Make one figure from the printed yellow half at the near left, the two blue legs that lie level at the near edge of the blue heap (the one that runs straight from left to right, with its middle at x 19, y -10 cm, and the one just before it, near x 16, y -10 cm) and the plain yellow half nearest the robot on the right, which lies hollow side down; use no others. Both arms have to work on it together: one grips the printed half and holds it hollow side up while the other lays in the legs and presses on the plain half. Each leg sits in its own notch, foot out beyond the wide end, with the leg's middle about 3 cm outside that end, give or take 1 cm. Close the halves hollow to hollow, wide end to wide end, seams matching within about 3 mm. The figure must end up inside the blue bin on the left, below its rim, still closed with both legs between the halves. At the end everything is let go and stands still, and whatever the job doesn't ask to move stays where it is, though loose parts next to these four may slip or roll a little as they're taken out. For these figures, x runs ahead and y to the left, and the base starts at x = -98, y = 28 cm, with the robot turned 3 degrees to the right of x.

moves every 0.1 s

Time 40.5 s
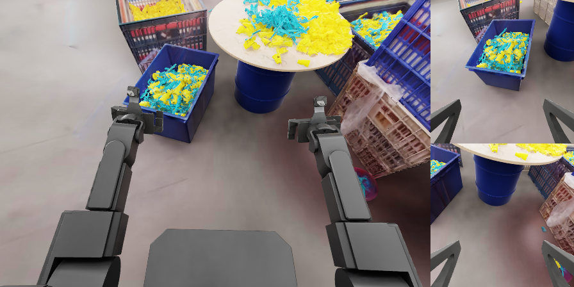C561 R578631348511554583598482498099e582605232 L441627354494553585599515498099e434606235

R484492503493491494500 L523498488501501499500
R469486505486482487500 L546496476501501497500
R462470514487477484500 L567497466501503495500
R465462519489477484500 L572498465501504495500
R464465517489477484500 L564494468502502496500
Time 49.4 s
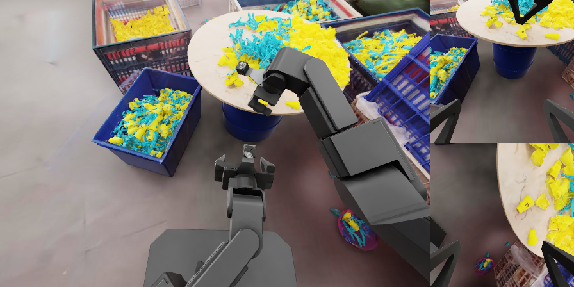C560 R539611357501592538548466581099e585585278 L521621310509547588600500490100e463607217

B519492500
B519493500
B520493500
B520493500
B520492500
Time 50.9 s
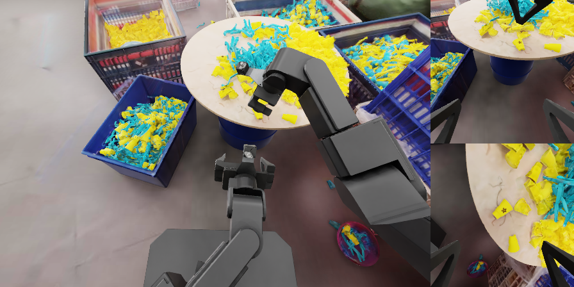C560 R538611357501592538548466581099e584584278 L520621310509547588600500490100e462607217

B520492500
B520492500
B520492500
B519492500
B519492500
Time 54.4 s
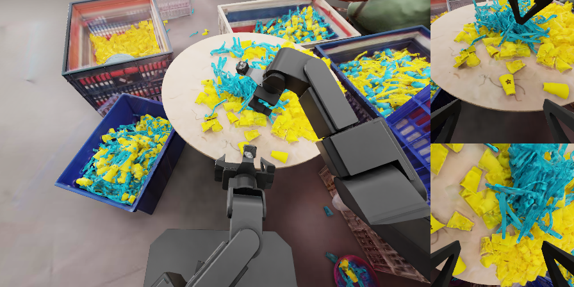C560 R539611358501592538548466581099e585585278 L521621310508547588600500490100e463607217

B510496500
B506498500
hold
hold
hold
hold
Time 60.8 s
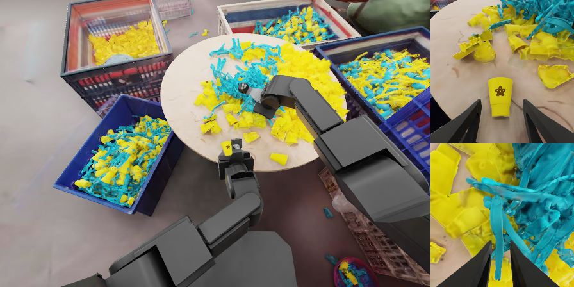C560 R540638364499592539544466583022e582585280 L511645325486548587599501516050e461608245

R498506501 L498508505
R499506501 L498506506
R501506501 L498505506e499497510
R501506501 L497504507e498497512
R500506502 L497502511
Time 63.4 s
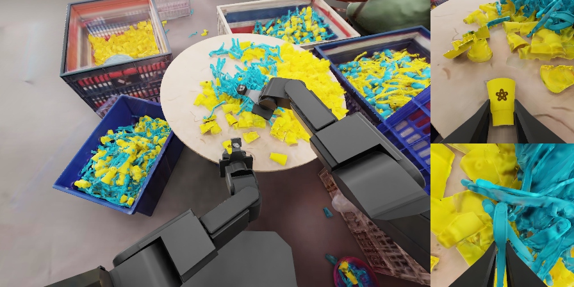C560 R539641365499592539544465583010e581585282 L511648329486547587599501516028e462607248

hold
hold
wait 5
R500490497 L499486499
R500480494 L499472499
R496473494504497502491 L499465501504506507490
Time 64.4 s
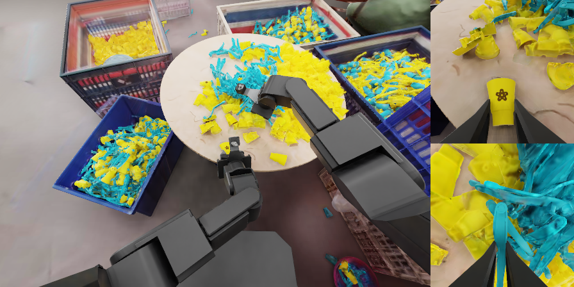C560 R537637364499592538543466584010e581585281 L508646326482551584598505518028e459607250

R494473494507495502491 L502459506508511512490
R495475490510492501491 L503462509509517519490
R493477488513489501491 L500469506508520524490
R489476487515486501491 L497475503507521527490
R486477485515485500491 L497475502507520526490
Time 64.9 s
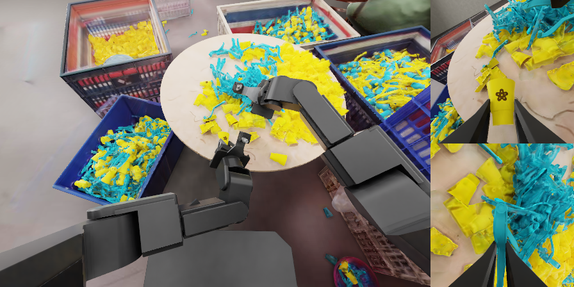C560 R532626360488583554530451582010e587587275 L505634329488537592590543494028e446600267

R485476485516485500491 L499476501506520526490e468483522
R485476485515485501491 L499476500506521526490e467483518
R487476484515486500491 L496479498505519524490
R487476485516486500491 L496475500507519525490
R485477483515485501491 L498474500508518524490
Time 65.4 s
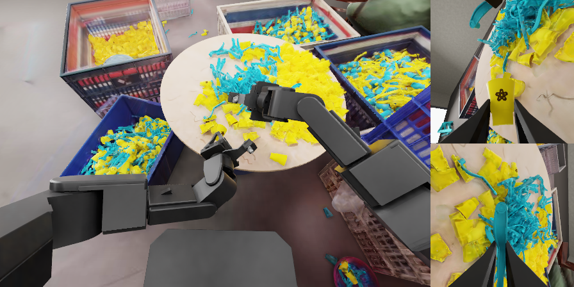C560 R524614354471566570512430571010e595587270 L502626330502527596553581476028e431590277

R485479483514485500491 L499475498510518524490
R486478483515486500491 L498480496512517524490
R485478483515486501491 L497482496514516524490e479481510
R485480481514485500491 L496484496515515524490e481484507
R486480482514485500491 L495486496516514523490
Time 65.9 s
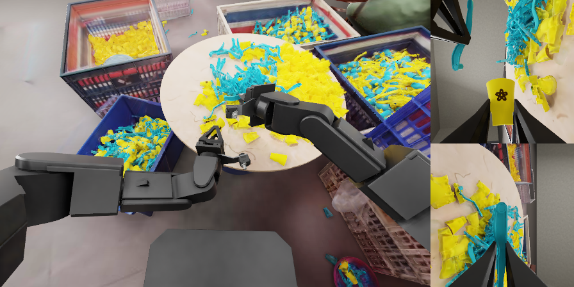C560 R515604348452546575497414551010e601584268 L499619330518508598506599490028e421581284

R486479483514485500491 L495486497517514523490
R487478484514486500491 L496486497518514523490
R486477484515486501491 L495487496518513523490
R486476485515486501491 L494489496517513524490
R487480487513487500491 L495490496518511523490e486483505
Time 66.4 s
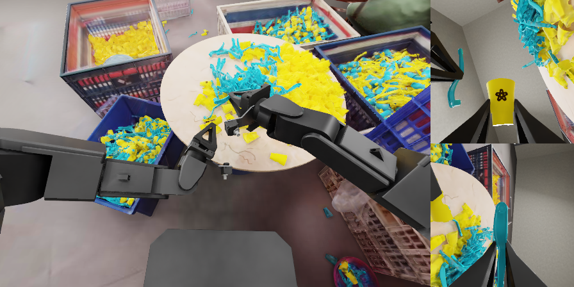C560 R507595340433527570489404527010e605581267 L496614330539488591465590527028e415571289

R487481490513488500491 L495489497520509522490e488486503
R488486496511491500491 L496493495520505520490
R490494500508493499491 L495493497522504520490
R491504505505496499491 L495495498524502520490
R493512512 L494497499525500519490
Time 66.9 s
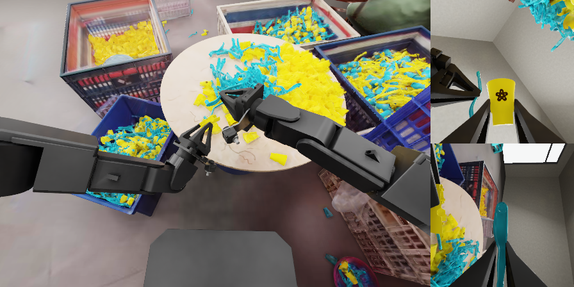C560 R501592338425517564487401511010e605580269 L493611330552469580440554560028e413567291

R491517513 L497499497526500519490e499505495
R489516512 L499499497526500519490e499508493
R495511510 L496500499524497516490
R500505508 L497504493524499517490
R502499505 L501505493513500510490
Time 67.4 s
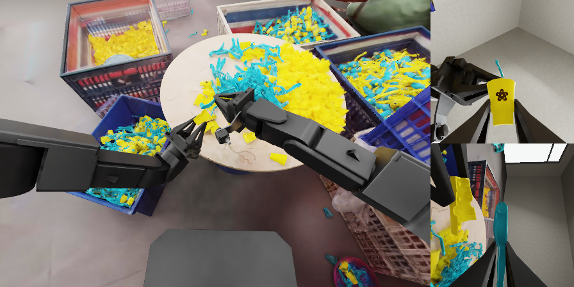C560 R498597340425518564487402512010e601582271 L489609331562453563429501570028e413568291

R502498505 L505504494502501503490e500505496
R502498504 L508501493e500505496
R502499504 L506501493
R501500502 L506502492
L506502492
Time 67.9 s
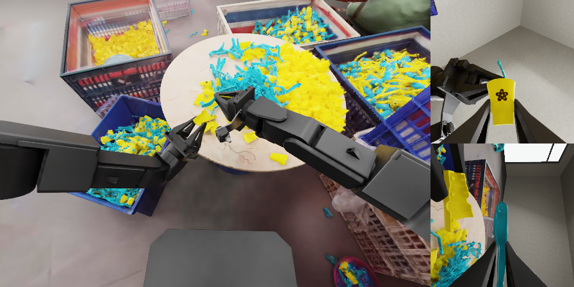C560 R498597341425517564487402511010e601582271 L489609331563453562429498570028e413568290

L505502493
L505501495
L504499497
L503499498
L503499498
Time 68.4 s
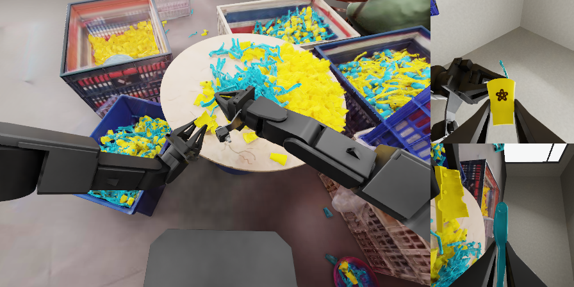C560 R498597342425517564486402511010e601582271 L490609330563453562429499571028e413569290

hold
L502500499
hold
hold
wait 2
R499502498501497499491
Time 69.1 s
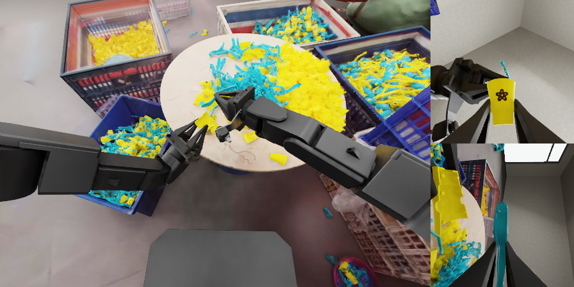C560 R498597341424517563486401510010e601582272 L490609329563453562430500571028e414569290

R498505496502495499491
R499508498501497499491
R500510500
R500509500
R501509499
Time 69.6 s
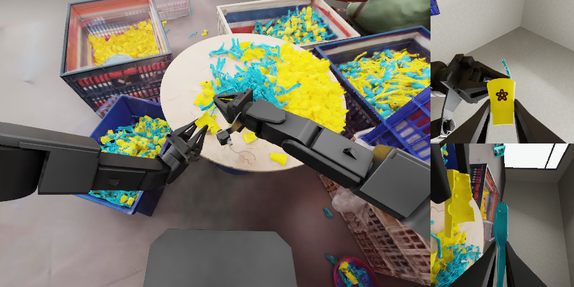C560 R497599341422516561485401507010e601581272 L490609329563453562430500571028e414569290

R500511498
R500512497
R500509497
R499506496
R498505495
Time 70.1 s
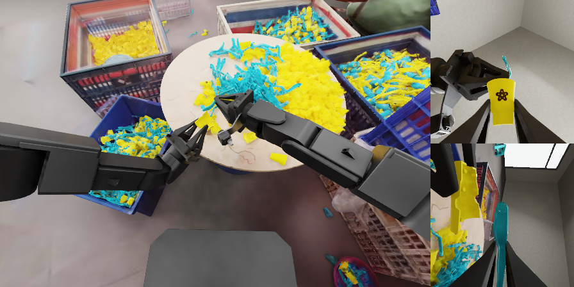C560 R498600342423517561484401507010e600582272 L490609329563453562430500571028e414569290

R498505495
R498505495
R498503497
hold
hold
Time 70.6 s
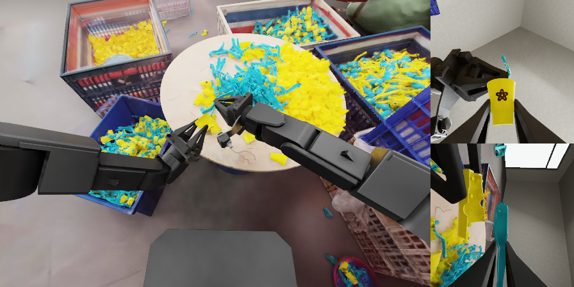C560 R498602341422517561485402508010e600582271 L490609329563453562430500571028e414569290

hold
hold
R500502499
R500505499
R500509498
R500513499
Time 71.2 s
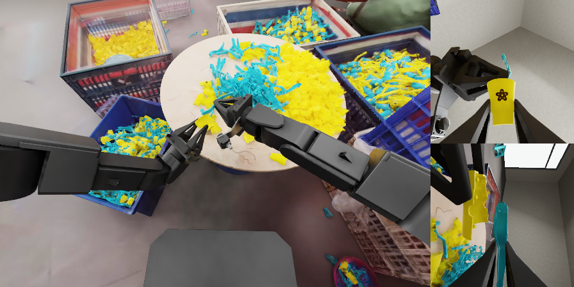C560 R498603341422516561485401508010e600583271 L490609329563453562430500571028e414569290

R500513499
R500513500
R500508500
R500508500
R500508500
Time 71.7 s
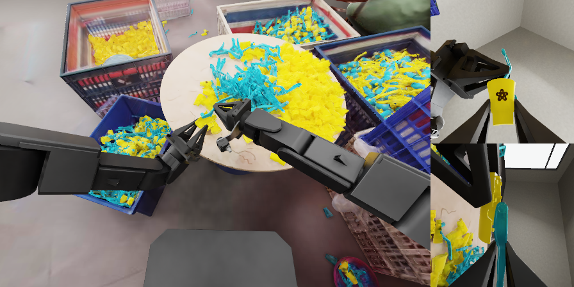C560 R497607341422516561485401508010e599584270 L490610329563453562430499571028e414569290

R501510500
R501507500
R501506500
R501501499
R501498499
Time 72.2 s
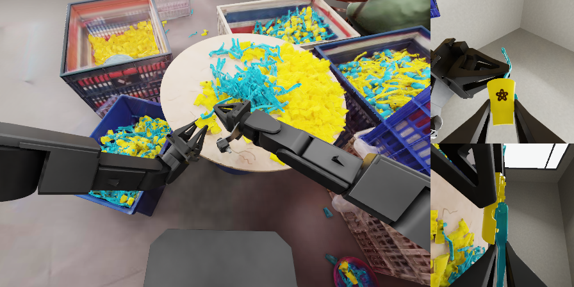C560 R497608341422516561485401508010e598584270 L490610329563454562430499571028e414569290

R500498499
R500497499 L500497501
R501497499 L500497501
R501497499 L500497501
R501497499 L500498501
R501497499
R500497499
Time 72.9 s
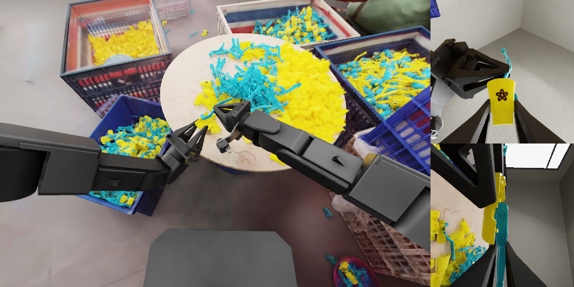C560 R497608341422517561485402508010e598584270 L490610329563454562429499571028e414569290

R499497499
R499497499
R499497500
R499497500
R499498500
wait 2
R499499499500500501523
R499499499500500500523
R500499500500500500519
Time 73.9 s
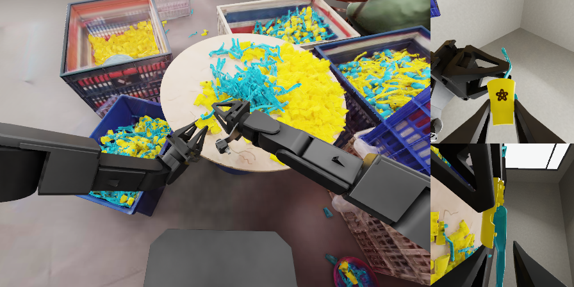C560 R497608340422517560485401508030e599584270 L490610329563454562430500571028e414569290

R502500502
R502501502
R502501503
R502501502
R508499497
R513497492
R522494485
R529494479498501499500
